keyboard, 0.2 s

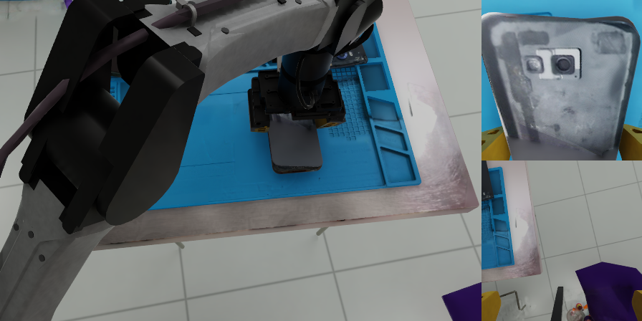R 423 250 220, 1 88 47, 100 1 -3, 94. L 79 544 299, 0 100 -2, 100 0 8, 72. Camera 570, 1 92 40, 100 -1 0

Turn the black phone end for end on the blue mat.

L> x5
